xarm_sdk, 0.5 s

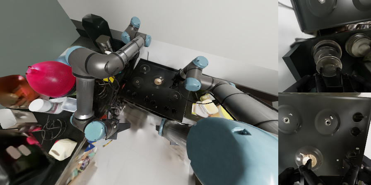R 427 -241 196, 6 19 -98, -95 31 1, 83. L 836 212 226, 21 37 -91, -87 50 1, 39. Camera 68 8 855, 36 7 -93, 7 -100 -4
right.set_servo_cartesian([427.0, -240.6, 196.2, 179.7, 11.5, -108.0])
right.set_gripper_position(809)
left.set_servo_cartesian([835.8, 211.9, 226.0, 179.6, 25.1, -120.1])
left.set_gripper_position(380)

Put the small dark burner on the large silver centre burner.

right.set_servo_cartesian([427.0, -240.5, 196.2, 179.7, 11.5, -108.0])
left.set_servo_cartesian([884.7, 342.8, 177.4, 179.6, 25.1, -120.1])
left.set_gripper_position(236)
